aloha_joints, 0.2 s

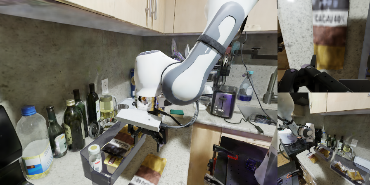R joints -2 5 25 -145 -7 149 111, 423 177 124, 0 -2 -100, 99 10 0, 87. Camera 200 578 487, 52 -80 -31, -84 -55 1
[-0.041, 0.086, 0.430, -2.535, -0.122, 2.602, 1.943, 1.00]

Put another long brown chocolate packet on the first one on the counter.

[-0.111, 0.055, 0.397, -2.472, -0.088, 2.612, 1.761, 1.00]
